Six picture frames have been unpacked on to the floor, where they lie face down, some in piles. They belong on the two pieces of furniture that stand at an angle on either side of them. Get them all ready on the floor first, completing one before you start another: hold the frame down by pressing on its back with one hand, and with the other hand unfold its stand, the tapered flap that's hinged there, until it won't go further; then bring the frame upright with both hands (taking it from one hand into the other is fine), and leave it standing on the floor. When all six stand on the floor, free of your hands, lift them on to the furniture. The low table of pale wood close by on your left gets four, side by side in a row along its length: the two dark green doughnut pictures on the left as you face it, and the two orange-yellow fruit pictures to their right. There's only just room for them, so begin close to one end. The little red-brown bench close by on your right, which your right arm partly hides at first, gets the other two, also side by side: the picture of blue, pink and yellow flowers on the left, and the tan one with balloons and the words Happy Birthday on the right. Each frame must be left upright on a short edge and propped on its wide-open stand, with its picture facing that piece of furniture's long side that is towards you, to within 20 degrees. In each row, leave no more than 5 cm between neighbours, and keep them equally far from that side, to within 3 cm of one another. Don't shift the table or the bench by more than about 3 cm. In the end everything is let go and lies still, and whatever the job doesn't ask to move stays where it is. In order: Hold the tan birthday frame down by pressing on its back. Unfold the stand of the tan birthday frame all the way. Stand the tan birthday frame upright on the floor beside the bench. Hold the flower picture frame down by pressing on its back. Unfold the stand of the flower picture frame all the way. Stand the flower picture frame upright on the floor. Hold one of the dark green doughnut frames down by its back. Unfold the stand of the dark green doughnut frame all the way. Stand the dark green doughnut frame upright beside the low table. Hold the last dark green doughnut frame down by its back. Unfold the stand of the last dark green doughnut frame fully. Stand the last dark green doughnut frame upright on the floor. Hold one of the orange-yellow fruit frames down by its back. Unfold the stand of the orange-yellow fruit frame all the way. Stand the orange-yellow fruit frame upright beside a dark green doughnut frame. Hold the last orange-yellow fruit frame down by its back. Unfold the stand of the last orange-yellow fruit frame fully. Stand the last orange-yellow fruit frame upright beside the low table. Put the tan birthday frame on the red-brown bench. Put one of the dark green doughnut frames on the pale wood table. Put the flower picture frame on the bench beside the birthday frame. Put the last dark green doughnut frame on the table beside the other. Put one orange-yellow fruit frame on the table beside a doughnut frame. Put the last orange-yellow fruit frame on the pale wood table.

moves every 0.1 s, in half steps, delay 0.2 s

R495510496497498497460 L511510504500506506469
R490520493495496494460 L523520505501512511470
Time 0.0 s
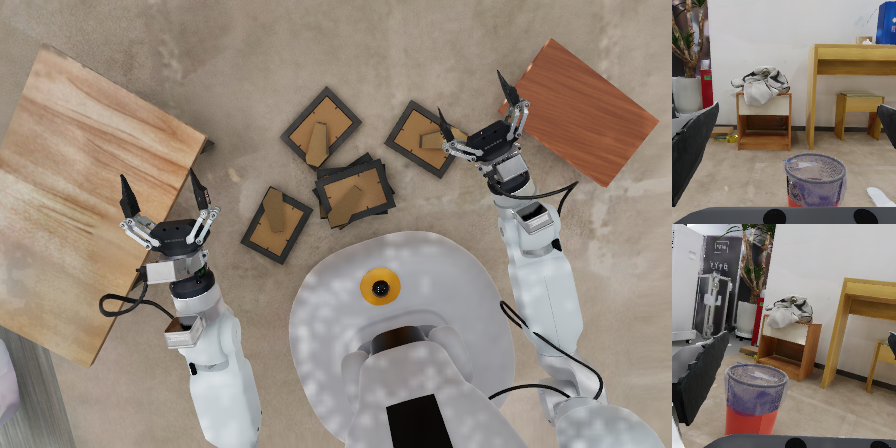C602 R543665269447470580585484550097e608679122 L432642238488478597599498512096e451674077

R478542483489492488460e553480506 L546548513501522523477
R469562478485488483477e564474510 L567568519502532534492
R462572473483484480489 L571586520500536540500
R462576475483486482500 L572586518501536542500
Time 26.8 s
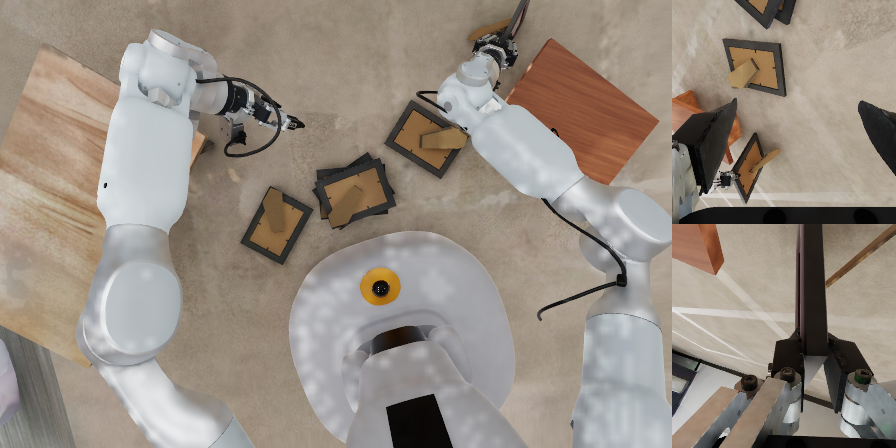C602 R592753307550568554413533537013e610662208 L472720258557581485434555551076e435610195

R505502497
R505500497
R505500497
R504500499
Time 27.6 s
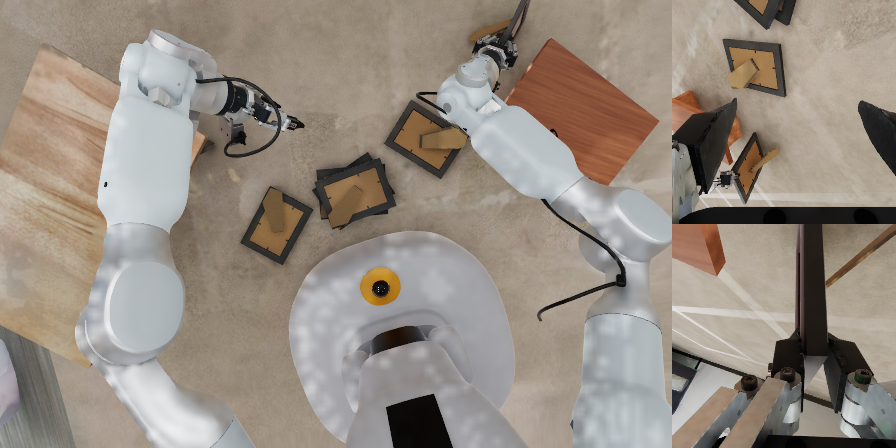C602 R593753307550567554414534537013e609662208 L472720258557581485434555551076e436609196

R500500500500500500540 L507508490498494499469
R500498500500500500540 L514516477494490498469
R496496499500500500540 L521526459489484496477
R492492499499500502529 L530536451487478496492
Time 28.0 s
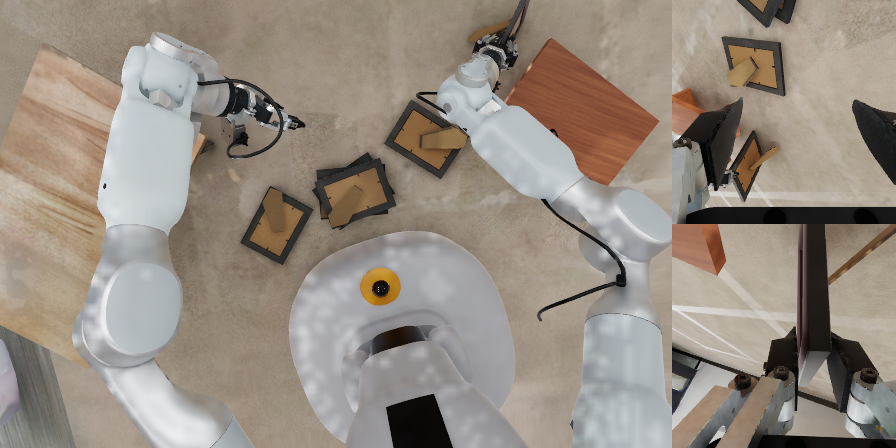C602 R593753307550567555414534537027e610662208 L472721257557581486433556549061e434609195

R480468498499500502516 L538542445483472495500
R471444497499500502508 L545542445479470493500
R461436498499496502500 L551544451477468493500e492514493
R459438496499494502500 L552546456477464493500e501514498
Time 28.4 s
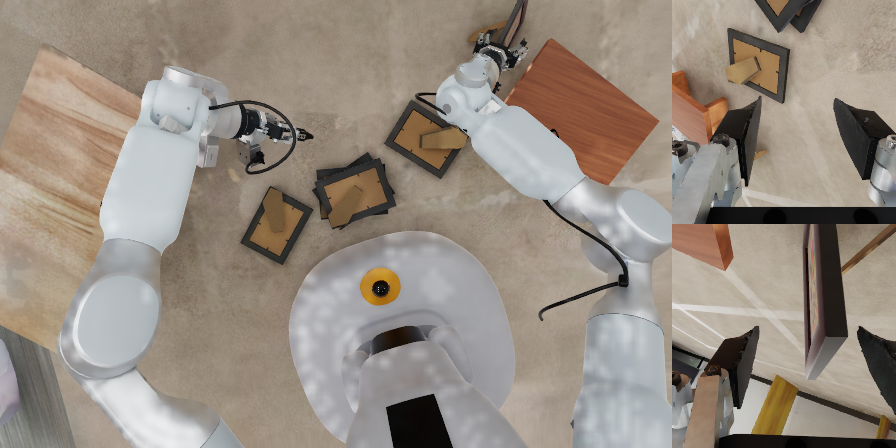C602 R592749306551567554414535538064e611661208 L478728248561578489427562530046e428611191

R458458487495482503500 L545552456475462494500
R459472479491472503500 L547552458473460493500
R465496466487462502500 L551550466473458493500
R464514455483454501500 L555544471473458492500e506528500
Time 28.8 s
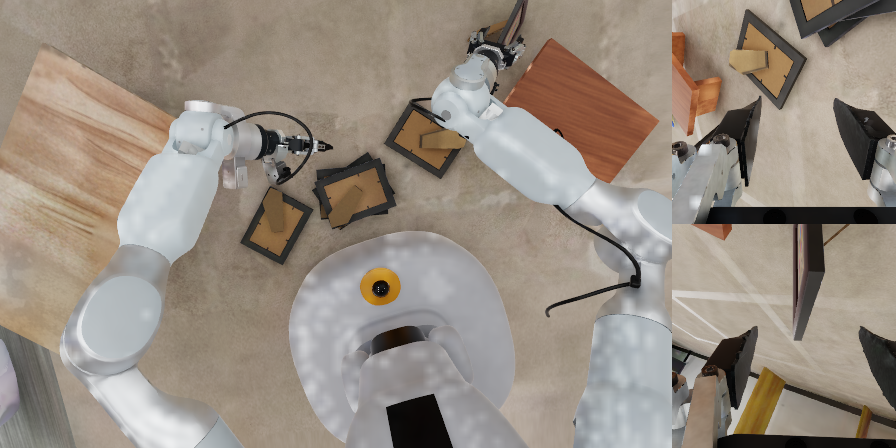C602 R584739305546569556411535529065e615658208 L488737241568573494427568498046e427615189

R469528446481448500500 L552546475471456491500e510528501
R471532447481446500500 L546552473470456495500
R478538443480446498500 L550550476469456492500
R479540441480446498500 L554544481469454490500
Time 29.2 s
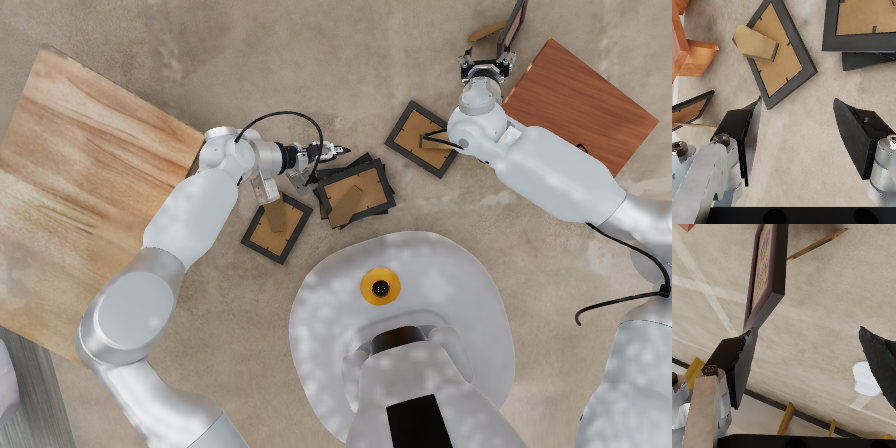C602 R576742297525576560407536493065e627652205 L499747238572569504438568461046e427621188

R481542440479448500500 L552542489471452493500
R485542443479448500500 L554540488469452492500
R491542443480448498500 L555538492469454490500e500556475
R493542443482448498500e518452516 L556538495469454490500e501560471
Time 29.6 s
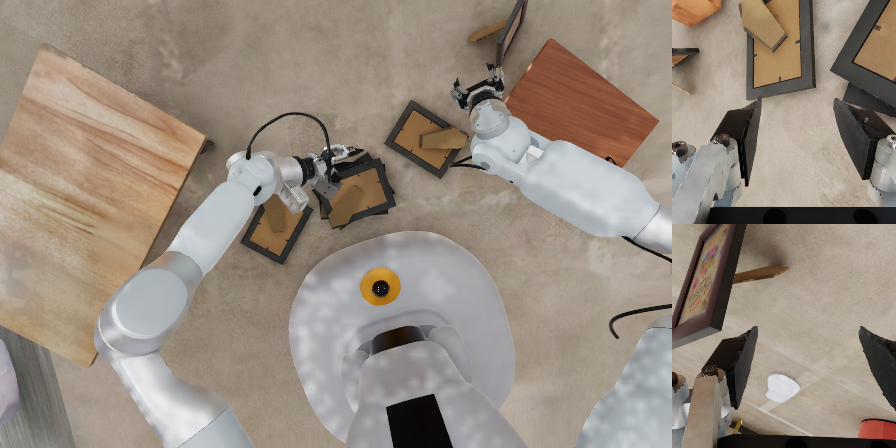C602 R570751285502585553418532452065e636644203 L508756236572567516461558429046e428630185

R493542441482448498500e510454520 L552534502470450488500
R499542445482448496500 L554532502470452488500
R500540448482450498500 L553532504469452490500
R500540446482450498500 L555530507469452490500
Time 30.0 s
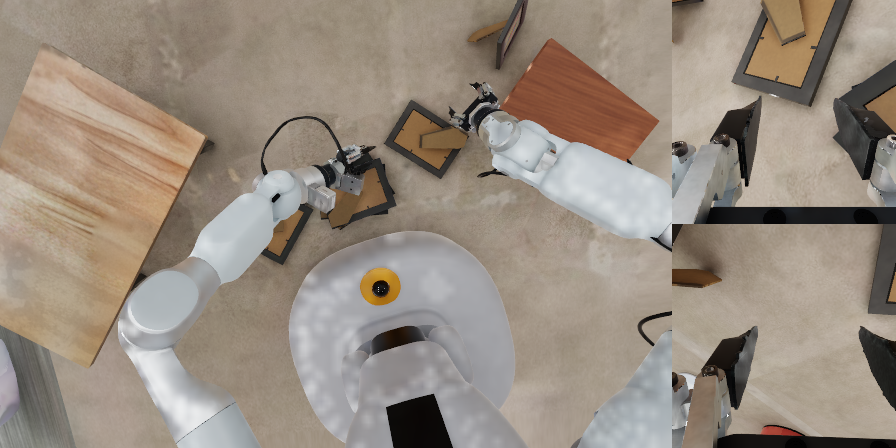C602 R567760272484591538444523421065e639636205 L518764237569567527494542409046e429640181

R503538444482450498500 L555526513469452490500
R502538442482452498500 L555526517471452491500e529560474
R501536444482452498500 L550522526473454492500e532560472
R500534446482454498500 L548520528472454489500
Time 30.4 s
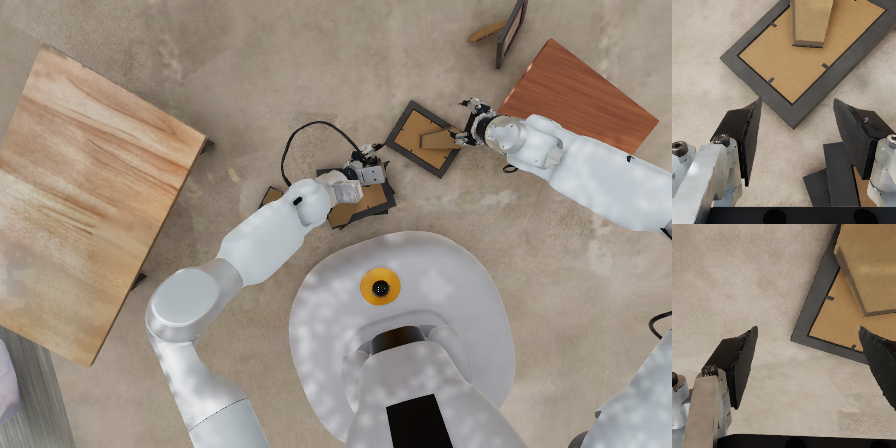C602 R566768259474595517478511403065e638633208 L528770239561571535530520407046e434650178

R501524465487468500500 L534512525482466492500
R498516479494480500500 L522508517489478496500
R499508489496490499500 L503508509494488500500
R497502495 L503502505
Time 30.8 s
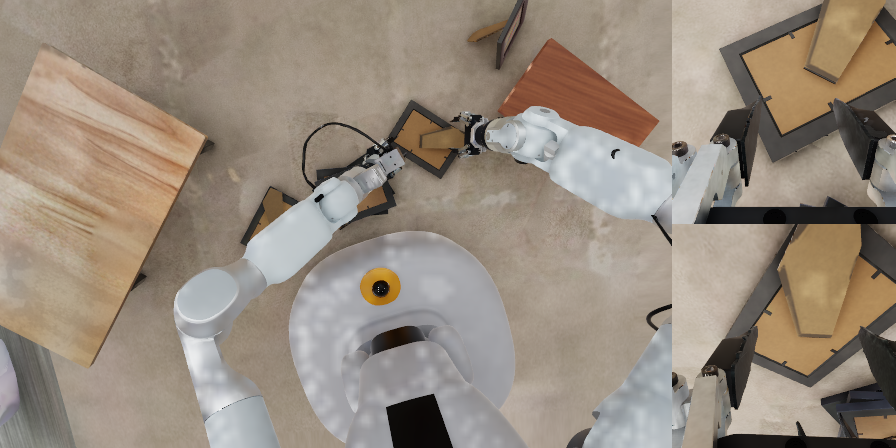C602 R567774249472596499505500400065e634633212 L537774243555574539555503416046e440659175

R496500501 L497502503
L497502501
hold
hold
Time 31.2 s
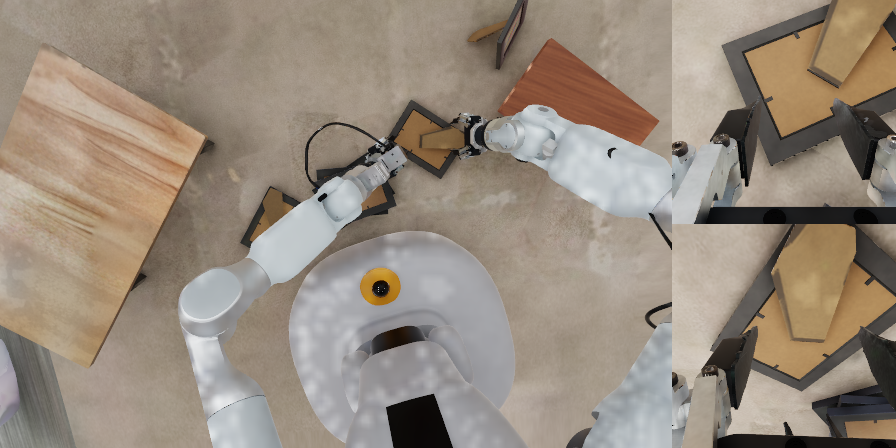C602 R567775248472596497508499400065e633633213 L537774244554575539558502418046e442660175

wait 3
R494512500501504503500 L505512504
R487526500501506504500 L513524506499498502500
R481548494500510506500 L524540510497498503500
R475564494500514506500 L531554516496496505500
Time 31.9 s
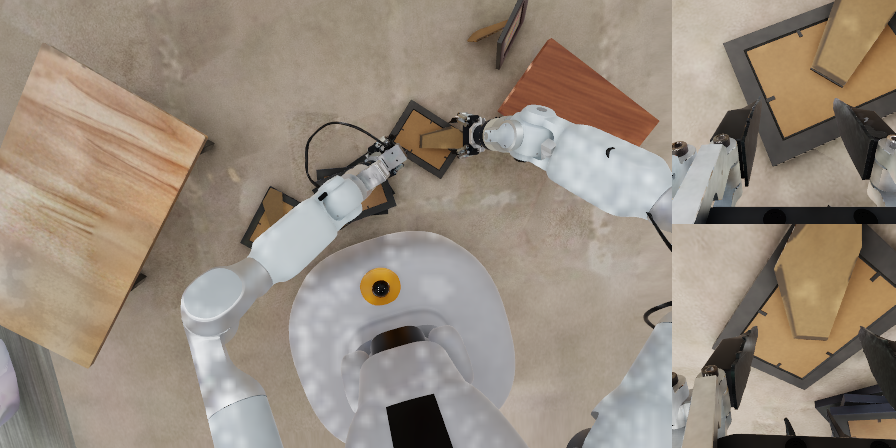C602 R566776249471596498507500400065e632635213 L538776245553575540558502419046e444661175

R484560491499508504500 L519550514e556536488
R492546491 L505540506e535530482
R501528498 L491526501
R500518500 L495512503
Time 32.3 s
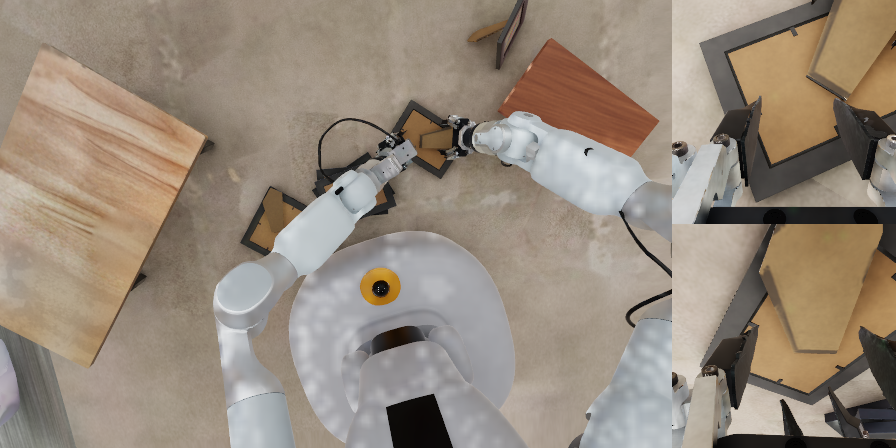C602 R562786248467594500501500400065e627642213 L543785247551577539559502419046e454666175

R501512498 L500508500
R504510495 L499508497
R504508493 L496510492
R505506491 L494510492e498512485
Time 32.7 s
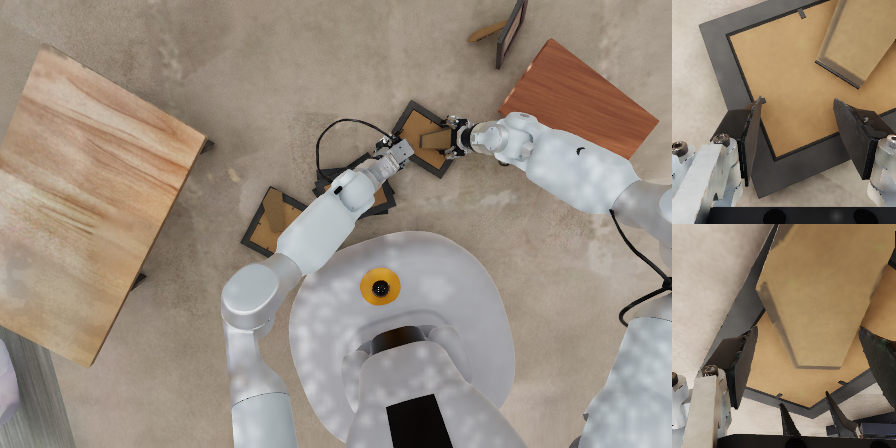C602 R562790248467595500501500400065e625644213 L542788247550577540560502420046e456668173

R505506491 L494510492e499514483
R505506491 L494510494
R505506491 L491510495
R506506489 L492510493
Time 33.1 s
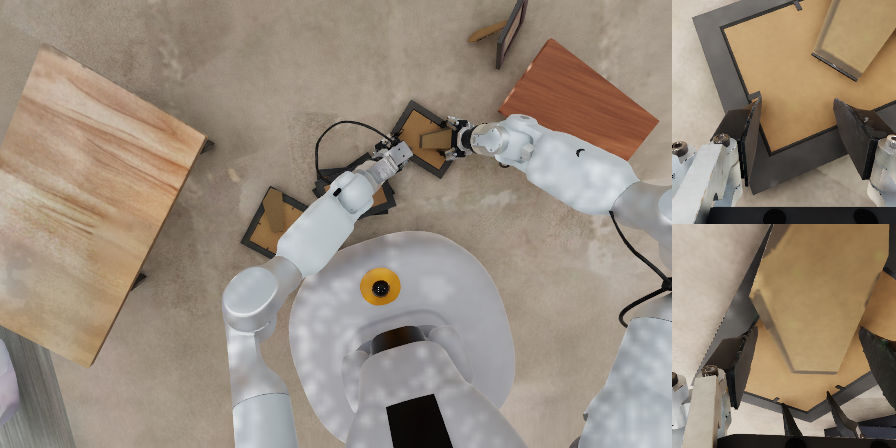C602 R562790247467594500501500400065e626645212 L542789246551576540560502420046e457670171

R506506489 L492510493
R505506491 L492510493
R505506491 L492510493
R506506489 L492510493
R505506491 L492510493
R505506491 L492510493
R506506489 L492510493
R506506489 L492510493
R505506491 L492510493
R505506491 L492510493
R506506489 L492510493
R505506491 L492510493
R505506491 L492510493
R504502493 L492510493
R502498494 L492510493
R501496496 L492510493
R501496498 L492510493
